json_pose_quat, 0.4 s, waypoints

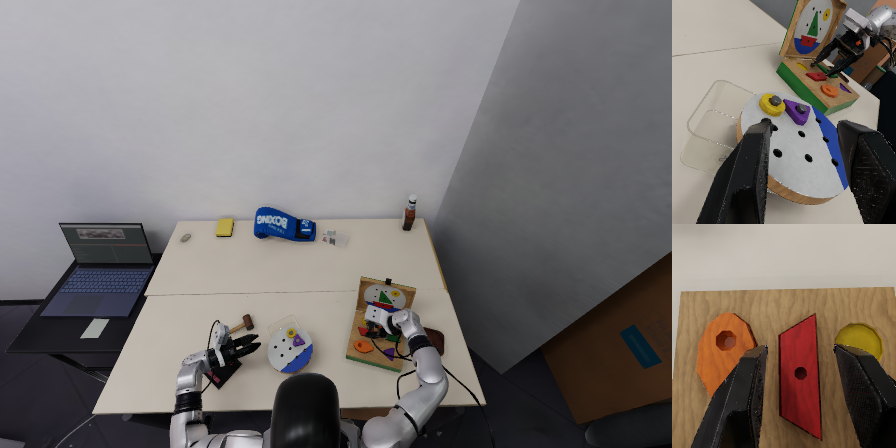R 343 -163 73, 18 63 -76, 96 -28 -1, 38. L 285 190 144, 44 -89 -15, -76 -45 48, 36. Camera -62 -44 1023, 69 -2 -73, -3 -100 0
{"right": {"position": [0.343, -0.163, 0.073], "rotation": [0.212, -0.751, -0.561, -0.277], "gripper": 0.038}, "left": {"position": [0.285, 0.190, 0.144], "rotation": [0.472, 0.722, -0.228, 0.452], "gripper": 0.036}}

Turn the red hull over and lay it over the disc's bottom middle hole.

{"right": {"position": [0.343, -0.164, 0.074], "rotation": [0.213, -0.750, -0.561, -0.278], "gripper": 0.037}, "left": {"position": [0.248, 0.155, 0.171], "rotation": [0.636, 0.582, -0.113, 0.494]}}
